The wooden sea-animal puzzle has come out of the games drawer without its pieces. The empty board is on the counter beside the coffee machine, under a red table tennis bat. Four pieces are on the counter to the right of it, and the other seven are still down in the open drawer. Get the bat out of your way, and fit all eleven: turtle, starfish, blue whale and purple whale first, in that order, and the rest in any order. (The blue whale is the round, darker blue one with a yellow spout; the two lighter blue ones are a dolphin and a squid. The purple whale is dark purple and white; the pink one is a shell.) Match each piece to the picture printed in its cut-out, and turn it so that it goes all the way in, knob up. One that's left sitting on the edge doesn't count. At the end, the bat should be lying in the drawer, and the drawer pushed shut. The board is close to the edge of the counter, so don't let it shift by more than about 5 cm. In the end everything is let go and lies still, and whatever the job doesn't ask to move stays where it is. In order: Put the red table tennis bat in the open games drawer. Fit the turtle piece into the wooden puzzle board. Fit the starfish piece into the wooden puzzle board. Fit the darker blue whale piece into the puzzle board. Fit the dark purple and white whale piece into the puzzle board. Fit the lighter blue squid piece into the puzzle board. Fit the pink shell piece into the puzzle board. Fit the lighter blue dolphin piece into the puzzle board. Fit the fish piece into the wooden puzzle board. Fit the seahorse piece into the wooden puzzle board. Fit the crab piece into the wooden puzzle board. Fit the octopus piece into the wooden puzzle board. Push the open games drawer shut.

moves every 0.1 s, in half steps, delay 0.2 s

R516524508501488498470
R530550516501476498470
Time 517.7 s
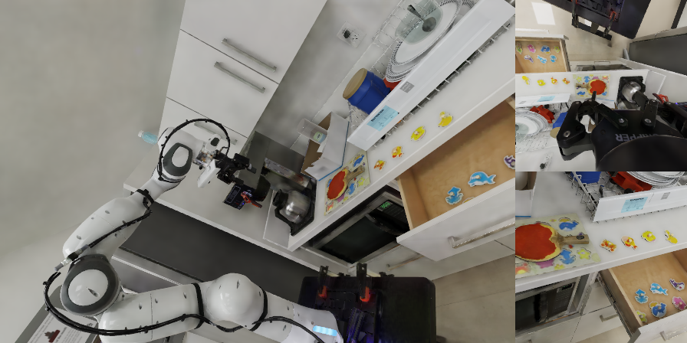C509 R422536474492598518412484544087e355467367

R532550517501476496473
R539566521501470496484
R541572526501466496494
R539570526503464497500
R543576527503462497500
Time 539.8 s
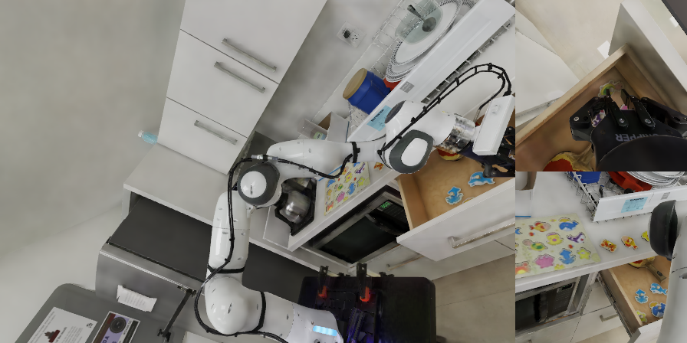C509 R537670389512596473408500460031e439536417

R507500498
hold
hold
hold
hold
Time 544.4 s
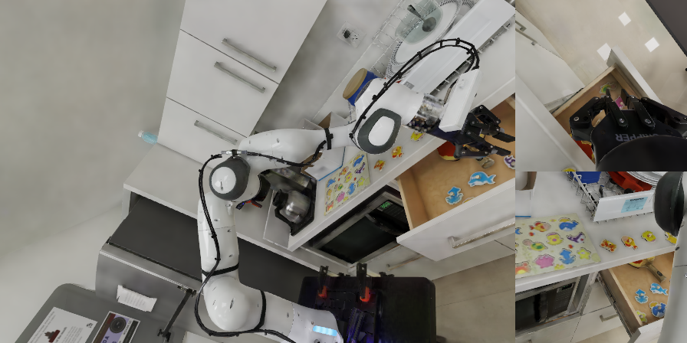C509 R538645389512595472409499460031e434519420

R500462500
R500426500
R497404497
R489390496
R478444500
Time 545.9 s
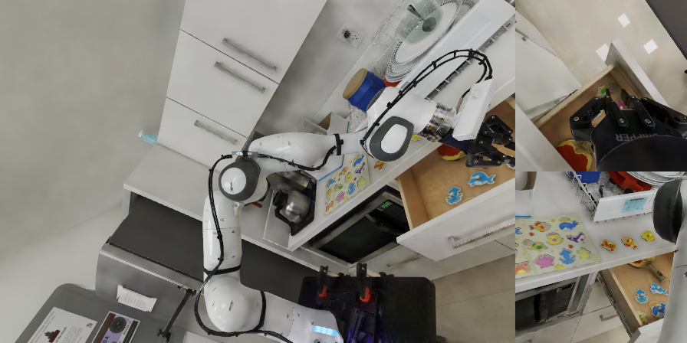C509 R537657387511595470409497458031e436526418

R510536506503504497500
R509528504
R507524503
R505524504
R505524504
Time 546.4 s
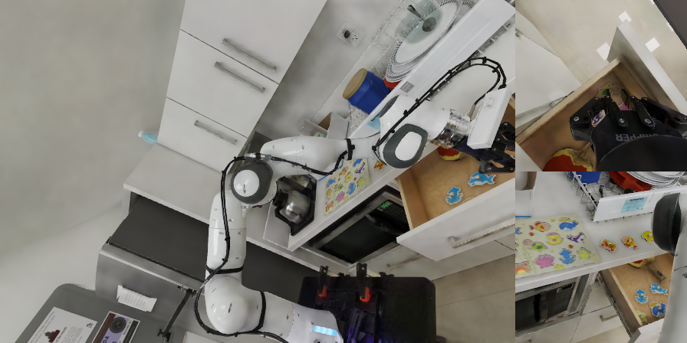C509 R538665387511595472409498459031e439533417

R505522504
R506522502
R506520502
R506514502
R506508502
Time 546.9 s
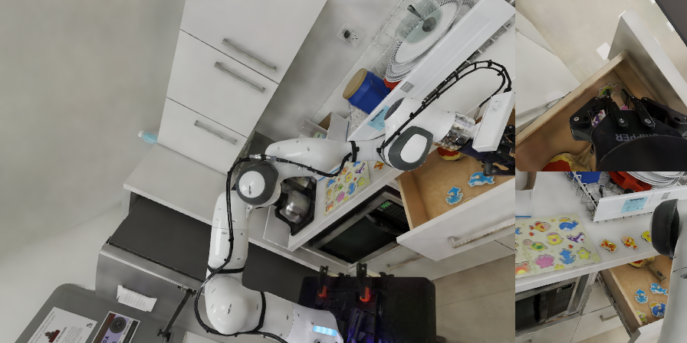C509 R538669387511595471409498459031e439536417

R504504501
R503502503
hold
hold
hold
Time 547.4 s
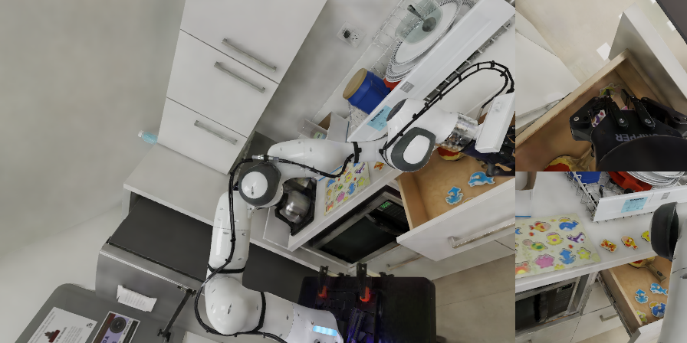C509 R538670388511595471409499459031e439537417

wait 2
R500466500
R500432500
R498394499
R491362501
R477360500
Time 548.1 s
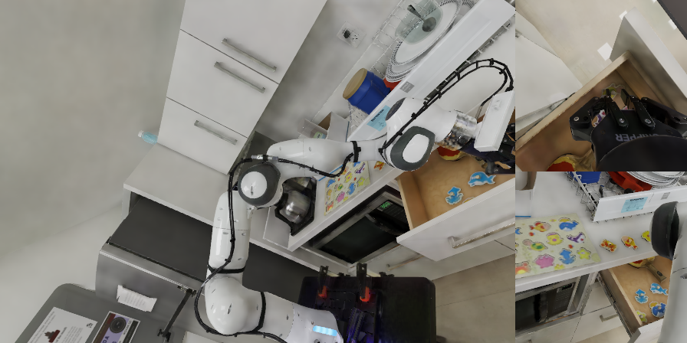C509 R541666388514595472408502460031e439534417

R463370501499498508500
R455410500498498510500
R452446497498496512500
R455472496496496511500
R458486492496496511500
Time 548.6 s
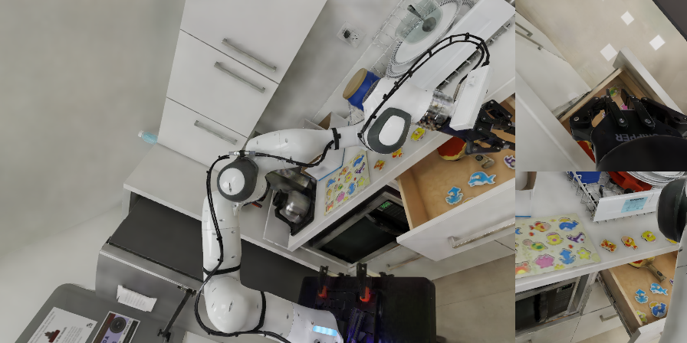C509 R544647389515595473407504462031e436523417

R462486492495494509500
R467484492495494509500
R472484494497496507500
R479486498498498506500
R487490499
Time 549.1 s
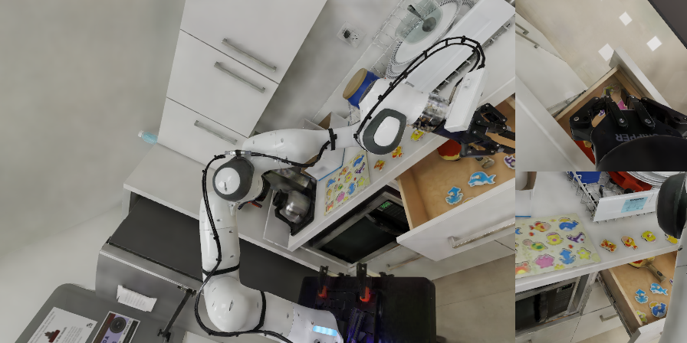C509 R540647388513595472408501461031e435520418

R496496499
hold
R503504499
R504504500
R504504500
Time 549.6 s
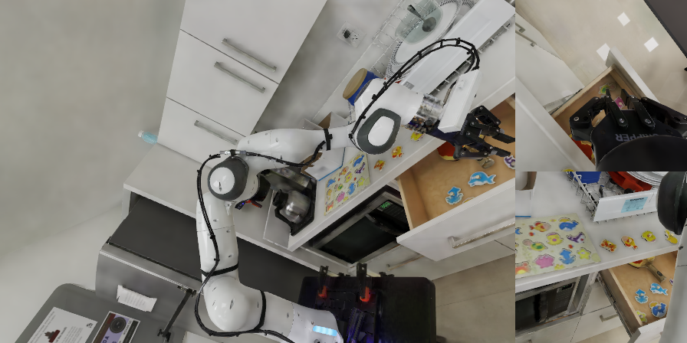C509 R538645388511595471408499461031e433517419

R506504500
R506504500
R506504500
R506502500
R506502500
R506468500
R506432500
R504408500
R497396503
R490452505
R481514504
R478568500
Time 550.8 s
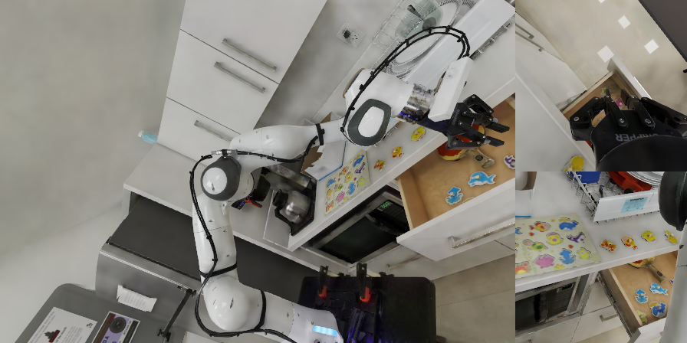C509 R541633387513595471408500461031e432514419

R483598500
R496610500
R504612500
R515610501504502495500e534574483
R520602503505504493500e533574481
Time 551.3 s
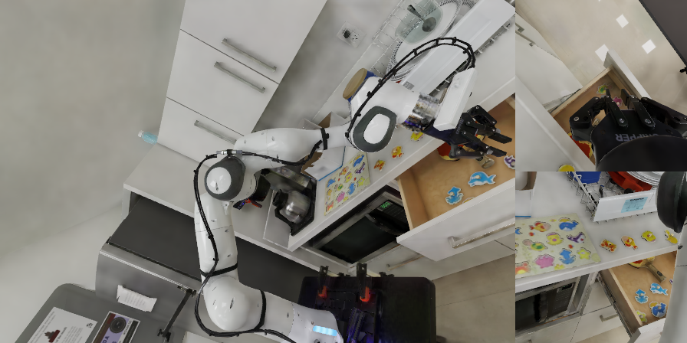C509 R536646387510595470409496459031e434518419

R522590504505504493500
R523574502505504493500
R523552502505504493500
R522544504502506494500
R521538506502506494500
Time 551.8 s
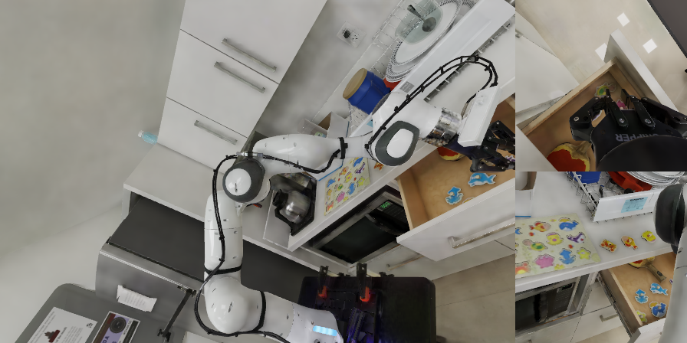C509 R536661387510595471409497458031e437528417

R519536505502506494500
R515536506504504495500
R516534504504504495500
R516532504504504495500
R516530502505506493500
